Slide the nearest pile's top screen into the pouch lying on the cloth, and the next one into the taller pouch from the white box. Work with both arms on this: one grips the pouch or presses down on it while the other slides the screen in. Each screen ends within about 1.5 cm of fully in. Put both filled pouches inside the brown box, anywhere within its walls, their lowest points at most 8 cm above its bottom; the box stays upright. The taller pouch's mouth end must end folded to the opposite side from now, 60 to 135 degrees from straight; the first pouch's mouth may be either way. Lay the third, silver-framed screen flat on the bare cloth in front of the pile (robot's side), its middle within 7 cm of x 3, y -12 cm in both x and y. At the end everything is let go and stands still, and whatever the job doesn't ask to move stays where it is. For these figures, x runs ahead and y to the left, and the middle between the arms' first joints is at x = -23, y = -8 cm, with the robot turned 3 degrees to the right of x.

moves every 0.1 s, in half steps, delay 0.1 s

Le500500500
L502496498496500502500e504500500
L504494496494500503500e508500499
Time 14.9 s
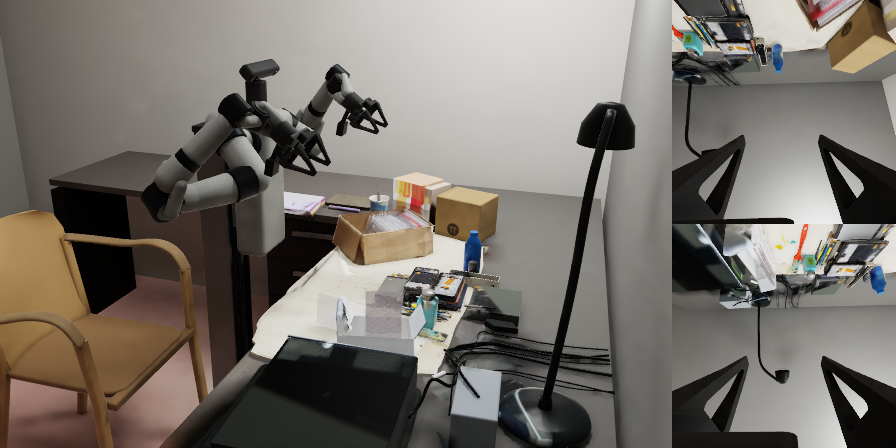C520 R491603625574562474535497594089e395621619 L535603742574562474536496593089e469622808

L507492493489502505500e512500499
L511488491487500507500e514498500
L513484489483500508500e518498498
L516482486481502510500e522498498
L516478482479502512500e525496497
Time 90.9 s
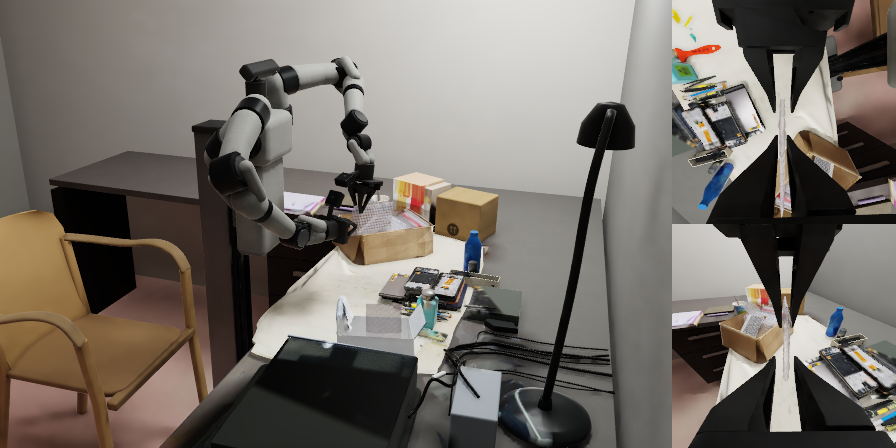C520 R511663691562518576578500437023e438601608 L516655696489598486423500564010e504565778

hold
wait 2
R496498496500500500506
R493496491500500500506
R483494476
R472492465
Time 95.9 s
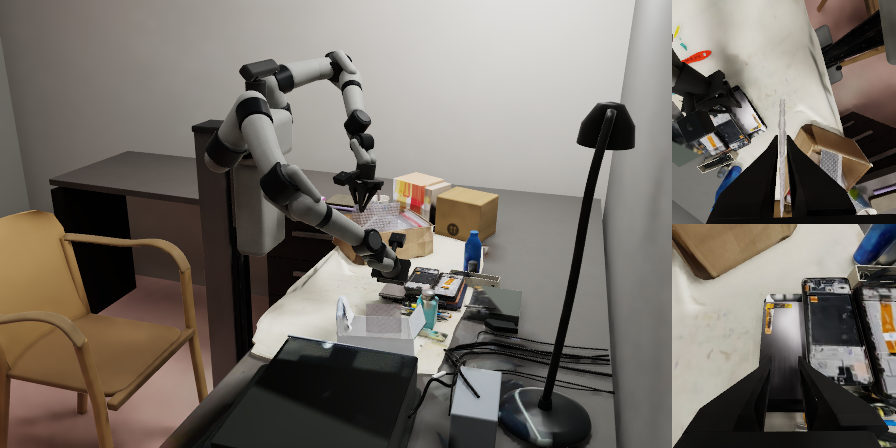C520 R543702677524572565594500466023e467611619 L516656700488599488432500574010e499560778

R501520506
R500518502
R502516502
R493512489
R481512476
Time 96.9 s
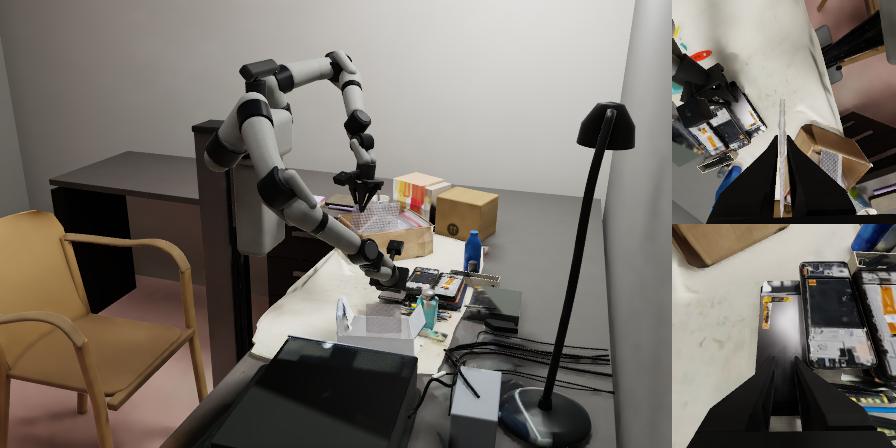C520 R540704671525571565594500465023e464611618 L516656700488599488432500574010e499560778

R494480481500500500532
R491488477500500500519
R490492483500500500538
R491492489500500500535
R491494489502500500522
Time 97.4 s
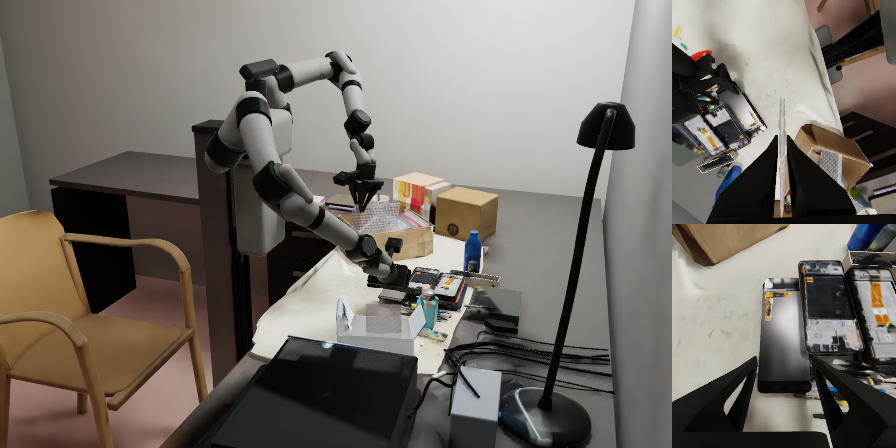C520 R540701667525572565594499465084e462608616 L516656700488599488432500574010e499560778

R491494489502500502505
R491496487
R495494487
R495498493
R496498498
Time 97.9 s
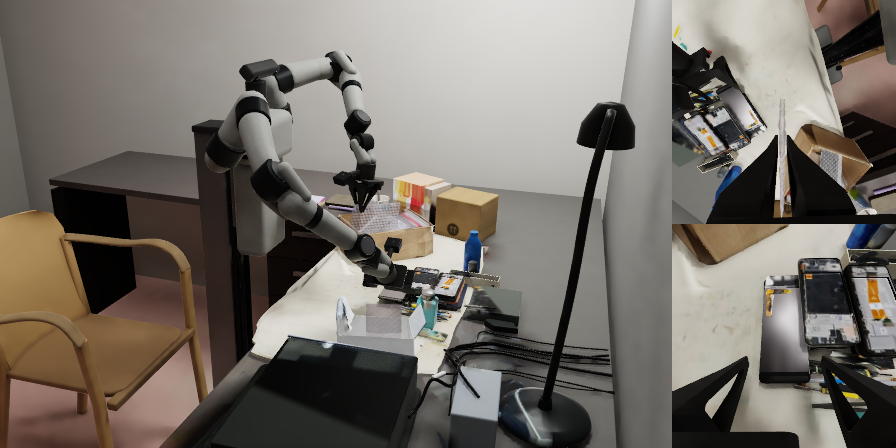C520 R539700664525572565594500465088e461607615 L516656700488599488432500574010e499560778

hold
R498498500
hold
R496498500
R496498500
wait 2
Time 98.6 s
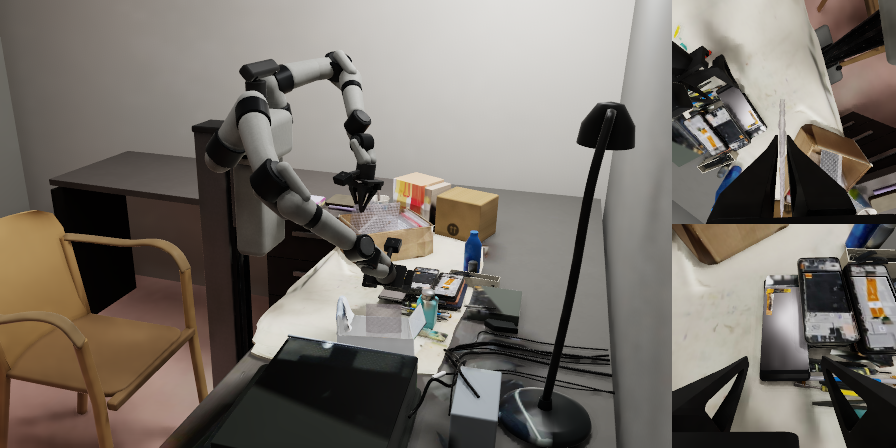C520 R539700664525572565594500465088e461607615 L516656700488599488432500574010e499560778

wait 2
R502512502
R504522502500498500500
R504526500
R499522508
R503516508
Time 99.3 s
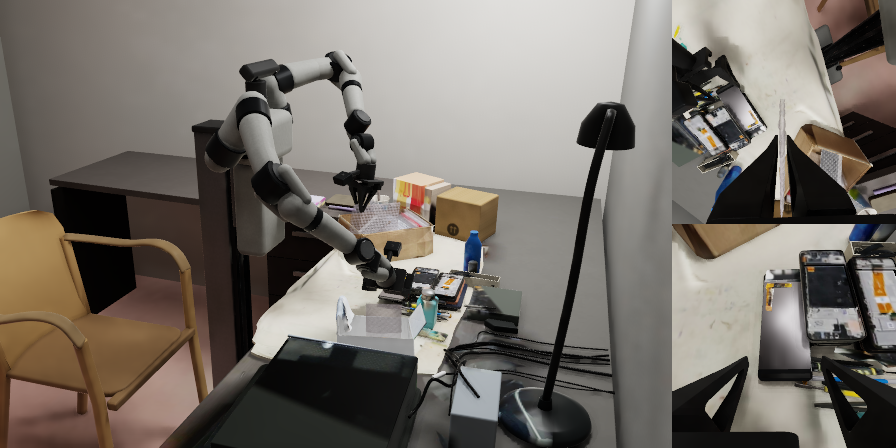C520 R538703664524572565594500465088e462609616 L516656700488599488432500574010e499560778

R506516505
R502516502
R500518504
R502516504
R504508504502500500485
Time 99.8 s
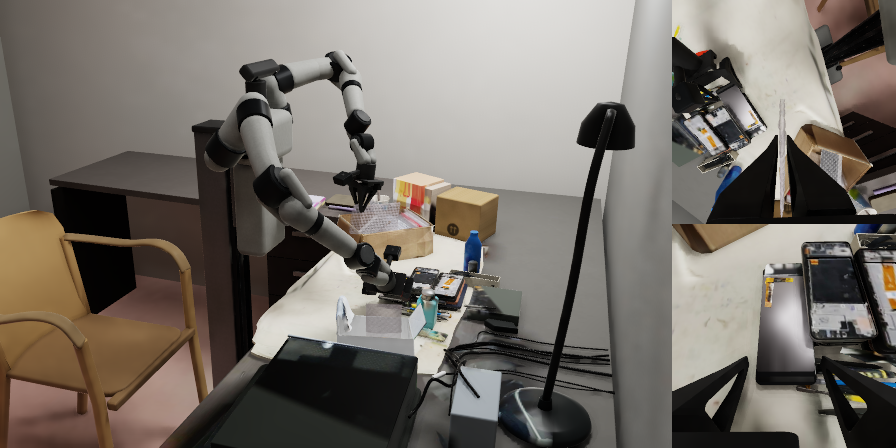C520 R539706664524572565594500465088e463611617 L516656700488599488432500574010e499560778

R504504504502498498485
R504502502500500498492
R500504502
R500504502
R500504500
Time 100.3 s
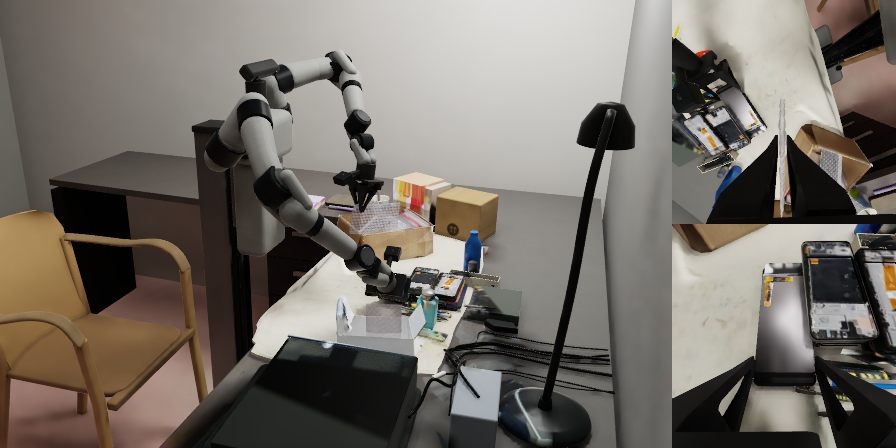C520 R539707664524571566594500466073e463612617 L516656700488599488432500574010e499560778

R500504502500500500460
R502502502500500500460
R502500502500500500460
R500500500500500500460
R500500498500500500460
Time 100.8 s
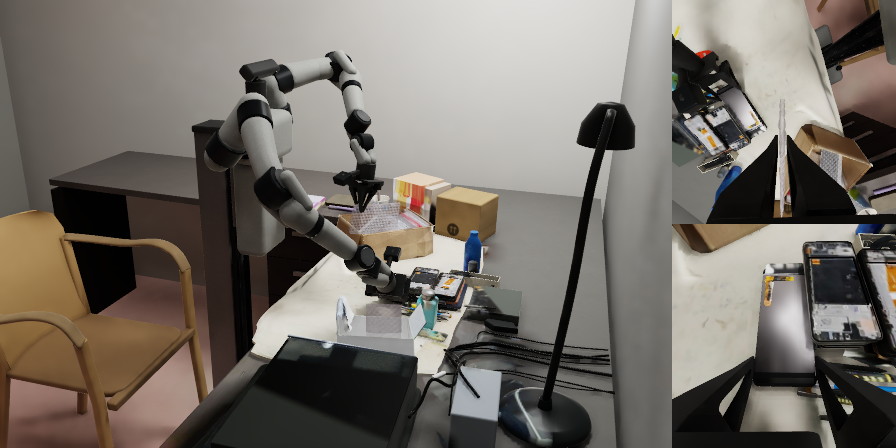C520 R539707665524571566594500466072e462612616 L516656700488599488432500574010e499560778

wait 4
R478488496502500502490
R456476493502502504490
R450466480508506517490
R464458464513510526490
R472450459515512528490
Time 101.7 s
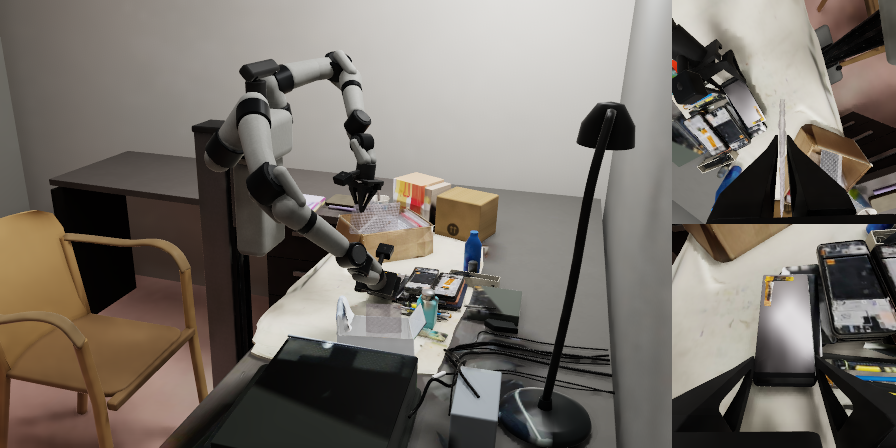C520 R530703663518570570592513463072e458607614 L516656700488599488432500574010e499560778

R472448465515512528490
R469448468517510530490
R469450468517510530490
R469448472517512528490
R464448480517512528490
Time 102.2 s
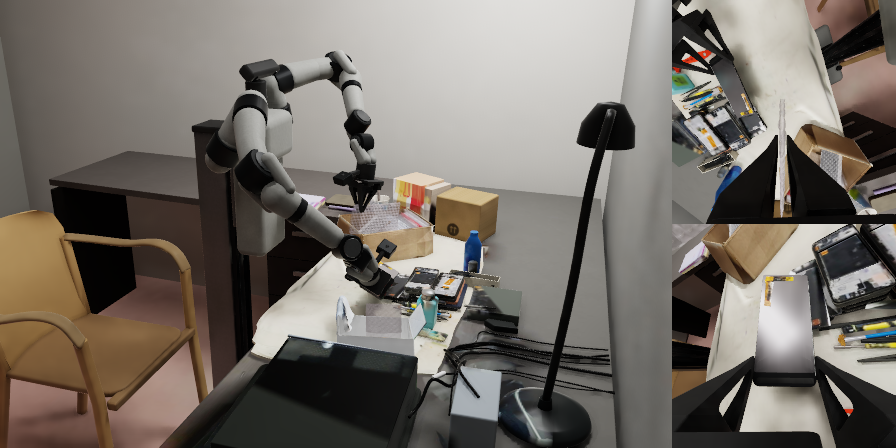C520 R521692655507562578580543458072e452599610 L516656700488599488432500574010e499560778

R459450485517510530490
R457450489517510530490
R452450499519510530490
R447452506519512532490
R445452510519512532490
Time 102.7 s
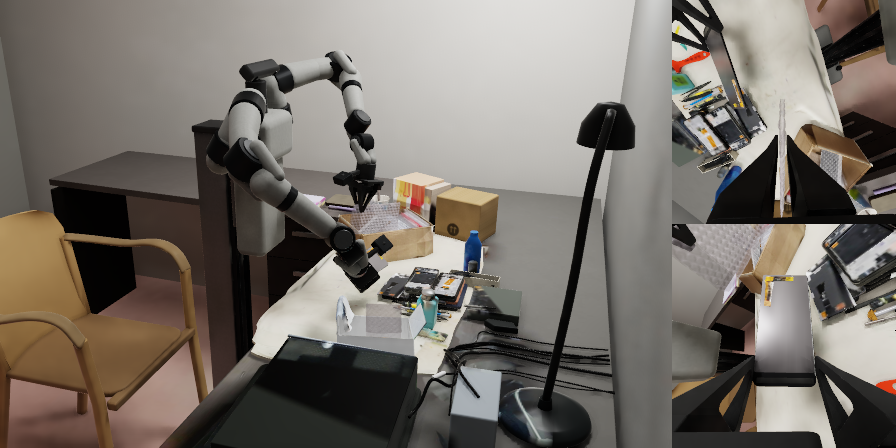C520 R510681654500550587559570459072e446592609 L516656700488599488432500574010e499560778

R444450512517510530490
R446450512517510530490
R446448512519512530490
R446448512519512530490
R444450512519512530490
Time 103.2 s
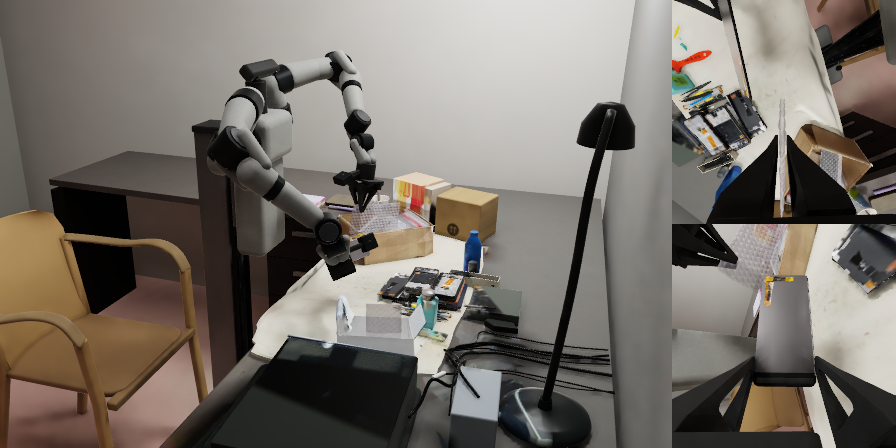C520 R496670657497535593532589467072e439585609 L516656700488599488432500574010e499560778

R448450512519512530490
R446450512519512530490
R446450512519512530490
R446450512519512530490
R452452515517510530490
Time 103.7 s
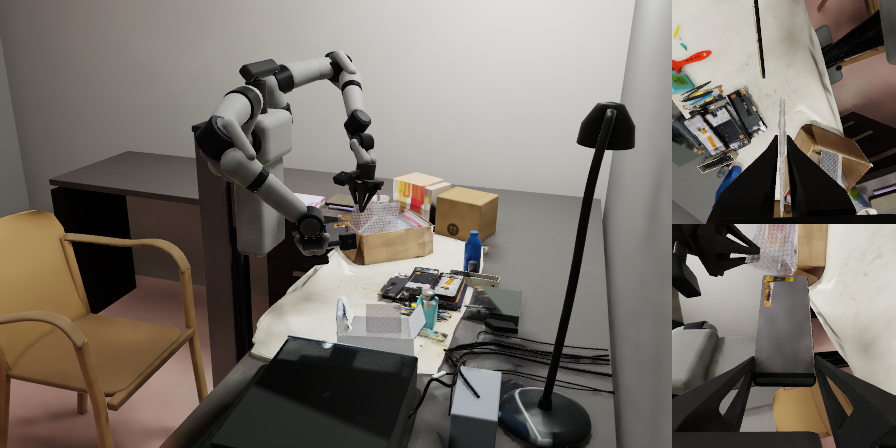C520 R482659660500520598502598480072e432580609 L516656700488599488432500574010e499560778

R456452515517510528490
R485466523512508517490
R507482527507506507490
R511490523
R512492521
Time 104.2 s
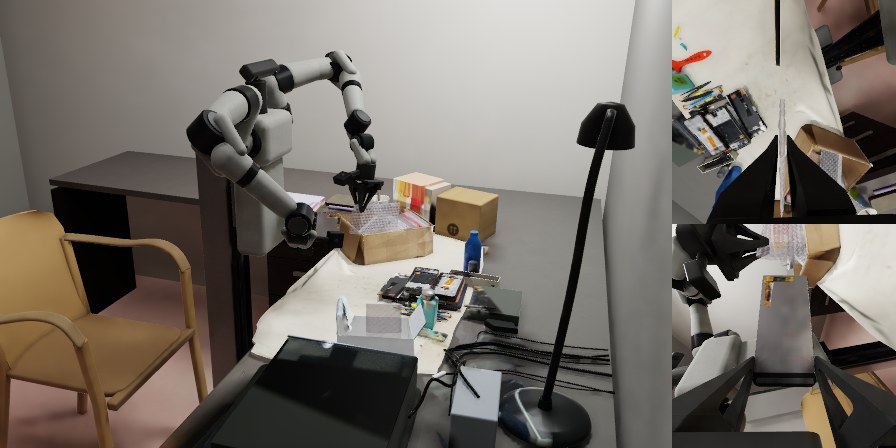C520 R478653665504512599488599489072e428578610 L516656700488599488432500574010e499560778

R512496517
R512496517
R512496515
R513496513
R511496513
